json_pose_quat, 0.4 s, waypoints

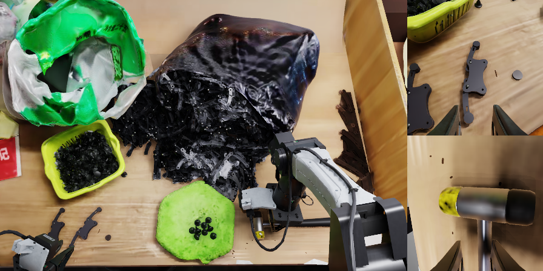R 218 -156 30, -36 12 -93, 93 2 -36, 24. L 165 330 55, 72 -41 -57, -46 -89 6, 27. Camera 42 30 890, 43 -2 -90, -2 -100 1
{"right": {"position": [0.218, -0.156, 0.030], "rotation": [0.172, -0.695, -0.692, 0.087], "gripper": 0.024}, "left": {"position": [0.165, 0.330, 0.055], "rotation": [0.134, 0.863, -0.195, 0.446], "gripper": 0.027}}

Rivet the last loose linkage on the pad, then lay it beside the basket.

{"right": {"position": [0.236, -0.159, 0.099], "rotation": [0.175, -0.695, -0.693, 0.077], "gripper": 0.029}, "left": {"position": [0.161, 0.350, 0.111], "rotation": [0.085, 0.869, -0.152, 0.464], "gripper": 0.028}}
